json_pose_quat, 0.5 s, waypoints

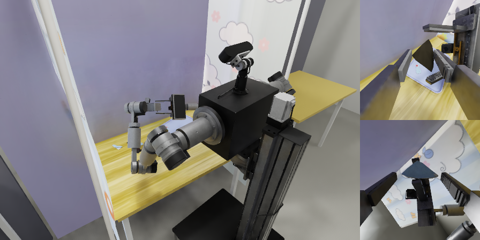R 517 58 253, 40 90 16, -53 37 -76, 68. L 527 73 257, 44 -76 -47, -80 -57 18, 33. Camera -445 691 940, 63 -53 -56, -65 -76 0
{"right": {"position": [0.517, 0.058, 0.253], "rotation": [0.753, -0.552, 0.342, 0.103], "gripper": 0.068}, "left": {"position": [0.527, 0.073, 0.257], "rotation": [0.302, 0.784, -0.348, 0.416], "gripper": 0.033}}

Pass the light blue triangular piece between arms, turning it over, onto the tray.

{"right": {"position": [0.517, 0.057, 0.253], "gripper": 0.043}, "left": {"position": [0.527, 0.073, 0.255], "rotation": [0.303, 0.786, -0.346, 0.414], "gripper": 0.029}}
